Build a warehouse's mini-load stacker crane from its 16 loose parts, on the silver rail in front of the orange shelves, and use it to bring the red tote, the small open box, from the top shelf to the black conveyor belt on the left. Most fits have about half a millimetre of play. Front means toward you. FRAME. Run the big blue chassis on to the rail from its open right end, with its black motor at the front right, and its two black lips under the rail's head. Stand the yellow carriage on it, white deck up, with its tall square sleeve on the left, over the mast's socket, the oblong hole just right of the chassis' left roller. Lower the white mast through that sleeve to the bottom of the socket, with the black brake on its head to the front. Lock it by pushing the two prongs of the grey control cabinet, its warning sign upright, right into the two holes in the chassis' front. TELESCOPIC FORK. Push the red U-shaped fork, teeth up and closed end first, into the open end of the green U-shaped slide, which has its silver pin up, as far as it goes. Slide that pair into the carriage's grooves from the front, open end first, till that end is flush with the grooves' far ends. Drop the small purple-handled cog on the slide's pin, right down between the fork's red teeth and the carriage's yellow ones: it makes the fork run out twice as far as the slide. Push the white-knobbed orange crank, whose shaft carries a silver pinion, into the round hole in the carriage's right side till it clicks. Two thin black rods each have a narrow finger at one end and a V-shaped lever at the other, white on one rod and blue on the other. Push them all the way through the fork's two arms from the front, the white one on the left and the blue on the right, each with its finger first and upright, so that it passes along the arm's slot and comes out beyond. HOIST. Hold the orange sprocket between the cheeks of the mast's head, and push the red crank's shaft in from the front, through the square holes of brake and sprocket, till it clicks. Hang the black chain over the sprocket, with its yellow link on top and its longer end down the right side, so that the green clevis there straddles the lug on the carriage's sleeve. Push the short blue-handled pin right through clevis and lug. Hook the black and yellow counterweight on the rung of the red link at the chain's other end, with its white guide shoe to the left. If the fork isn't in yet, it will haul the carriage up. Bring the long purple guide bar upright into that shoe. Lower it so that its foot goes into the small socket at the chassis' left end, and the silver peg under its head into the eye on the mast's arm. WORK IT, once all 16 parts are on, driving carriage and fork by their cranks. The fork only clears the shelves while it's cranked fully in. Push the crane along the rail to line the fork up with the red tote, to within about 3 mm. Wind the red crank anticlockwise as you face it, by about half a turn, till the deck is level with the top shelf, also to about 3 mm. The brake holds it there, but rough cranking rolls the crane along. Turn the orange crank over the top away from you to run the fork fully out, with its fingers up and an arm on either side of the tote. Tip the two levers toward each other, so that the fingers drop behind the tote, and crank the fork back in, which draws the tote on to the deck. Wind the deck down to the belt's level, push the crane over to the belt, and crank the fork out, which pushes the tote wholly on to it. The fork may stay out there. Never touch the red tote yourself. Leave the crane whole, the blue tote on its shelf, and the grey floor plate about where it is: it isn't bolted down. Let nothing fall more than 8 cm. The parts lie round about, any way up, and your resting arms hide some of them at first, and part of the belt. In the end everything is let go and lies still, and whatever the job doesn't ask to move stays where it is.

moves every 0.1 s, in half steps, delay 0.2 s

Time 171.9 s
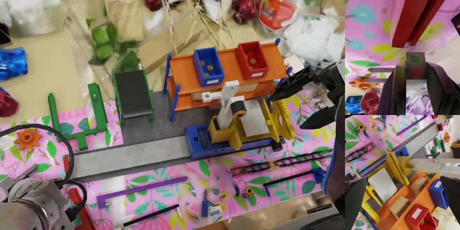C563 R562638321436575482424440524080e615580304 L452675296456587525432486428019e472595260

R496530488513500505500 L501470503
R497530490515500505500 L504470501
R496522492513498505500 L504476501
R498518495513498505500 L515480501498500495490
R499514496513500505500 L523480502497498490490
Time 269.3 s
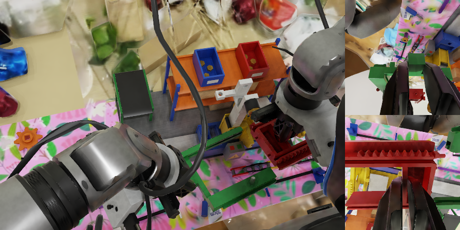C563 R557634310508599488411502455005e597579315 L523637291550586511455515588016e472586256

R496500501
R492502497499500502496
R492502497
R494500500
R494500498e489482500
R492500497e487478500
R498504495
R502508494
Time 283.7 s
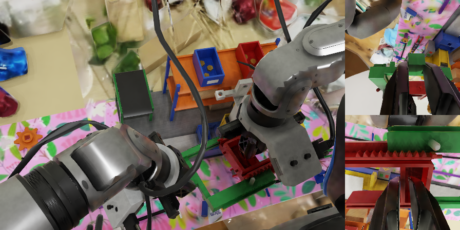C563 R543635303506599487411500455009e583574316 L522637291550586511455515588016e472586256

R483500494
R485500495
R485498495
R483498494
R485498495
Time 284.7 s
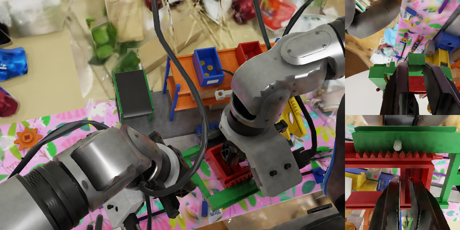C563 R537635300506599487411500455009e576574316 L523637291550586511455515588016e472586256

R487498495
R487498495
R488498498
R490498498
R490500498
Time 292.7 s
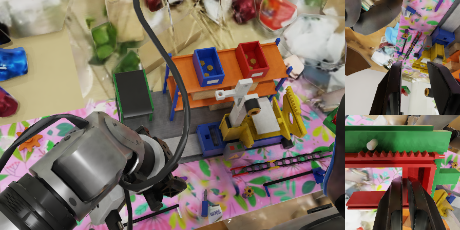C563 R591634317505599489421497438005e616576300 L518629290550586511455515588027e472582250

R525514526503486499496
R526514527503484499496
R532516524503484497496
R529520521501484496496
R523520525503486497496
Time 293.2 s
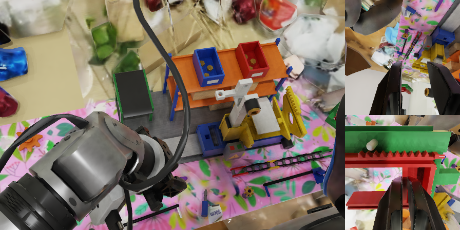C563 R595638321504599489429495430005e616578301 L518629290550586511455515588027e472582250

R519522528505486498496
R523524525503486499496
R525526520499484497496e492488504
R525526520499484496496e487476508
R524530515498488495496
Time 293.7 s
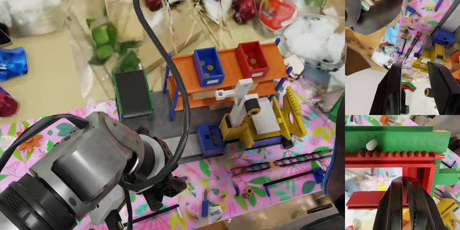C563 R597642327504600493438497422005e615579302 L518629290550586511455515588027e472582250

R530542505493490495496
R526538510495490496496
R524534515497488497496
R525534513497488497496
R524532515499488496496
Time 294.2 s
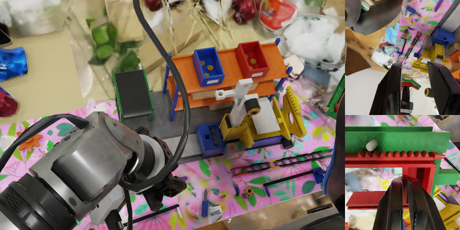C563 R599647332504600494446497416005e612575305 L518629290550586511455515588027e472582250

R521524512499492496496
R516522514499492497496
R515524516499492497496
R514528520499490496496
R515530518499490496496
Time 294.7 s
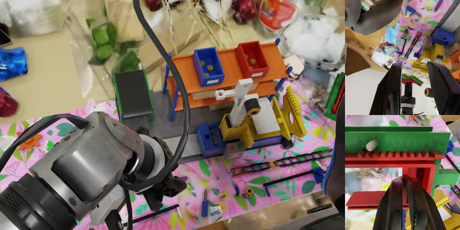C563 R600652336504600495454497411005e608576309 L518629290550586511455515588027e472582250

R516528521501490496496
R516528521501490496496
R516528521501490496496
R516520514499492496496
R514518514499494496496e478512513
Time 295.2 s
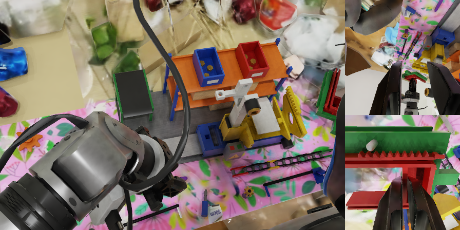C563 R599658340504600495462497408005e603580312 L518629290550586511455515588027e472582250

R512520515499494496496e476516513
R507524515501496496496
R509522516501498496496
R510520512501498496496
R510516514501498496496
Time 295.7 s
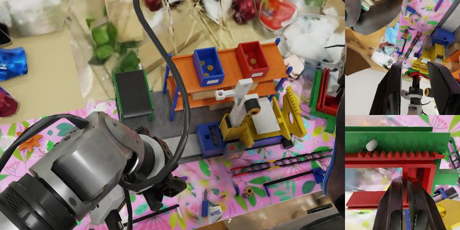C563 R598663343504600496468497405005e598584315 L518629290550586511455515588027e472582250

R506514513501498496496
R506512513501496496496
R509512512
R511510510
R511508510501498496496
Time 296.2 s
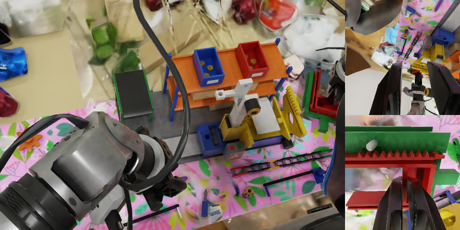C563 R596667346504600496472498404005e596589316 L518629290550586511455515588027e472582250

R514504509
R515506505
R516508504
R515510501
R515510501
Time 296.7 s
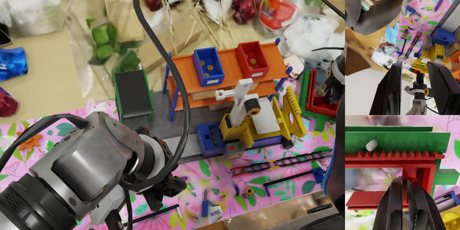C563 R596669347503600497473498404005e595591316 L518629290550586511455515588027e472582250

R516510502
R516506502
R516506504
R516506502
R516510502
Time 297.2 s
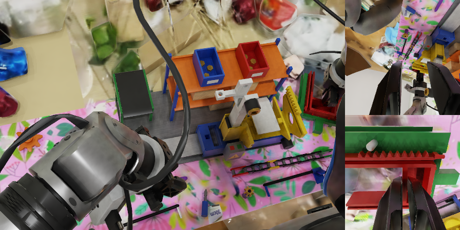C563 R596671347504600497473498404005e594594316 L518629290550586511455515588027e472582250

R515510501
R514510503
R516504504
R516502504
R516500502
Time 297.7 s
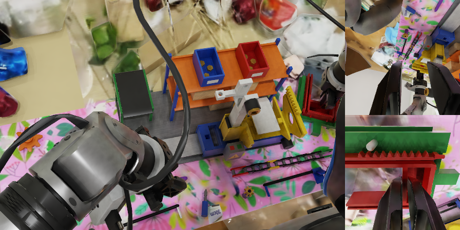C563 R596673347504600497473498404005e594596316 L518629290550586511455515588027e472582250

R516500502
R517500500
R517498500
R517498500
R517500500
R516498502
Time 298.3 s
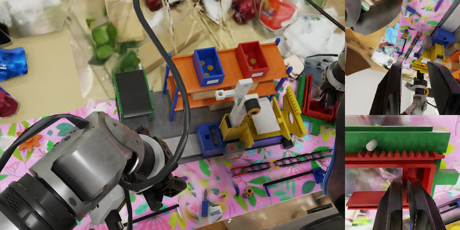C563 R595673347503600496473497404005e593596316 L518629290550586511455515588027e472582250

R518498502
R518498502
R518498502
R518498502
R516498502
R516498502
R516498502
R516498502
R516498502
R516498502
R513500500
R508500501
R506500500
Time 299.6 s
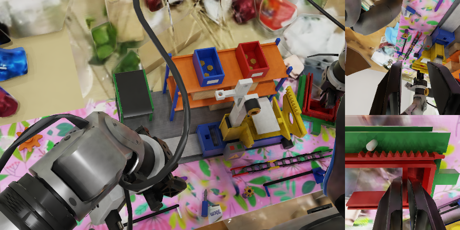C563 R596673347504600497473498404005e593596316 L518629290550586511455515588027e472582250

R507500498
R505500498
R505502498
R505502498
R505504498
R505506498
R505508498
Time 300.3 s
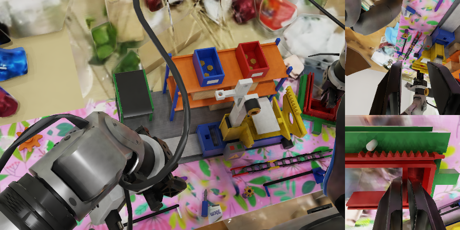C563 R597673347504600497473499404005e593597316 L518629290550586511455515588027e472582250

R503510499499500497496
R504510499
R506510502
R506508502501502498496
R504508501
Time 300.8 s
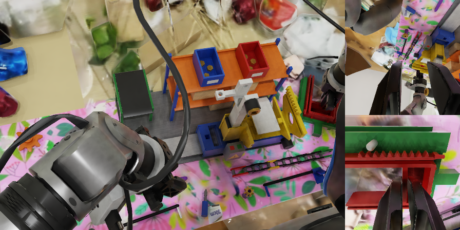C563 R598675347506600496472498404005e593599315 L518629290550586511455515588027e472582250

R503506499
R503506499
R500500500
hold
hold
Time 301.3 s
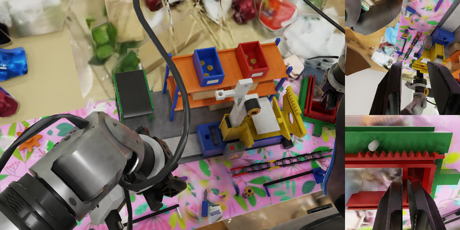C563 R598675348506600497471499404005e592600315 L518629290550586511455515588027e472582250

hold
R500500500500500500520
R500500500500500500520
R500500500500500500514
hold
hold
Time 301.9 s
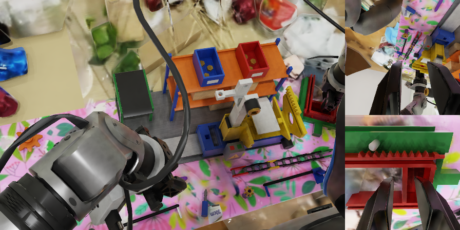C563 R598675348506600497471499404023e592599315 L518629290550586511455515588027e472582250

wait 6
R500488500
R498476499
R499460497
R501450496
R496466488496500494540
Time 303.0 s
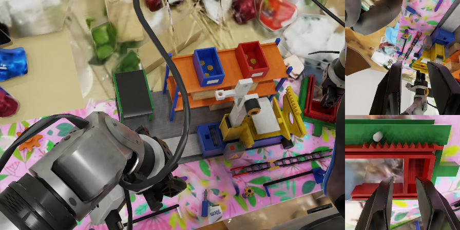C563 R596670349504600498471499404024e593596316 L518629290550586511455515588027e472582250

R494488481494498487540
R495502479493498485540
R490502486494498487523
R491500488496500488511
R493498491496500488500
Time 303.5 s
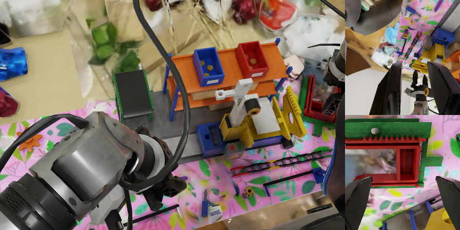C563 R595666346511599495471498404079e592589317 L518629290550586511455515588027e472582250

R491498490497500490500
R493500491497500490500
R496500492498500495500
R491490484496498482500
R486480474494498470500
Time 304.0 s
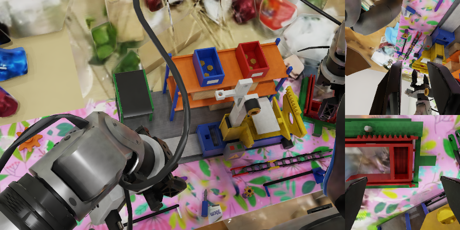C563 R593666345518598493471498404081e588588318 L518629290550586511455515588027e472582250

R494484476494498475500
R504494484497502486500
R506500494
hold
hold
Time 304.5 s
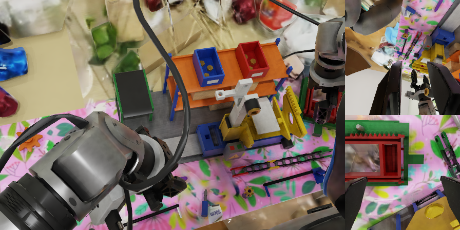C563 R591663342530595491471499404081e584587318 L518629290550586511455515588027e472582250

hold
R503512497
R508524496
R510530495
R506522500500498500500
R504520499
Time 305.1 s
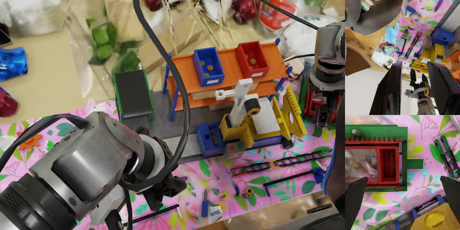C563 R592666341531595490471499404081e584589318 L518629290550586511455515588027e472582250

R506520500
R507520498
R506518500
R506518500
R504514499
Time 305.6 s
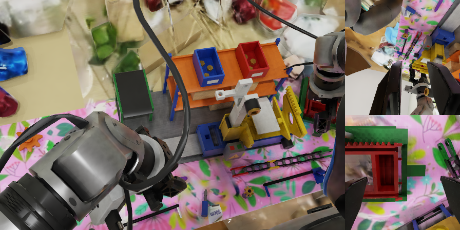C563 R594671340531594489472499404081e584593318 L518629290550586511455515588027e472582250

R504512501
R502512501
R504514499
R503512499
R502508501
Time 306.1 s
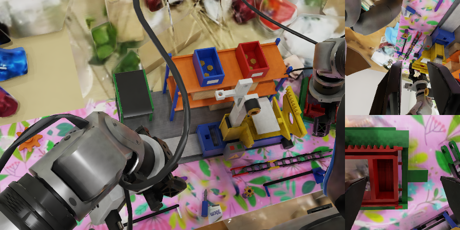C563 R595673339531594489472499404081e584596317 L518629290550586511455515588027e472582250

R499508502
R502510501
R503512499
R504512499
R502510501
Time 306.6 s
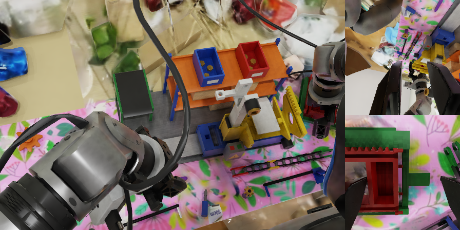C563 R595675339531594490472499404081e584598317 L518629290550586511455515588027e472582250

R502510501
R503510499
R503508499
R504508501
R504510501
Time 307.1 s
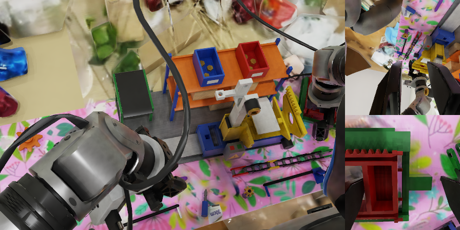C563 R596677339531595490471499404081e584599316 L518629290550586511455515588027e472582250

R504508499
R504504501
hold
hold
hold
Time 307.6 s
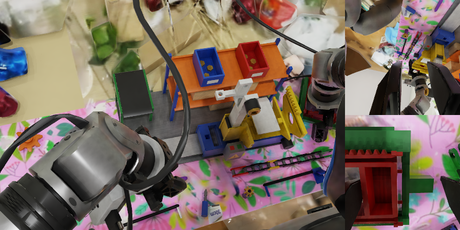C563 R596678339531595490471499404081e584601316 L518629290550586511455515588027e472582250

hold
hold
hold
hold
R500500500498500499469
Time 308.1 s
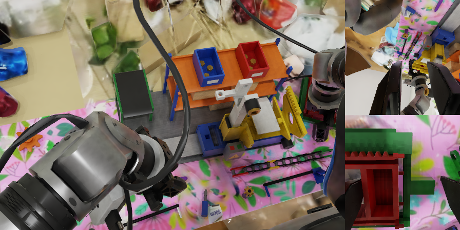C563 R596678339531595490472499404081e584601316 L518629290550586511455515588027e472582250

R500500500498500499469
R500500500500500500482
R501500498500500500487
R503500499500500500487
R501500498498500499487
